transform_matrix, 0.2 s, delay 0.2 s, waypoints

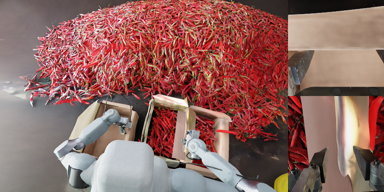R 257 -345 291, 26 -3 -96, -12 -99 0, 39. L 336 101 142, -4 -32 -95, -99 12 0, 90. Camera 33 -37 1537, 40 3 -92, 10 -99 2
right matrix: 0.958 -0.120 0.261 0.257 -0.115 -0.993 -0.034 -0.345 0.263 0.003 -0.965 0.291; gripper: 0.039
left matrix: -0.116 -0.993 -0.037 0.336 -0.938 0.122 -0.323 0.101 0.325 -0.003 -0.946 0.142; gripper: 0.090

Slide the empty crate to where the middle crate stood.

right matrix: 0.958 -0.116 0.260 0.257 -0.114 -0.993 -0.022 -0.345 0.261 -0.008 -0.965 0.291; gripper: 0.040
left matrix: -0.101 -0.994 -0.031 0.351 -0.939 0.105 -0.328 0.070 0.330 -0.004 -0.944 0.144
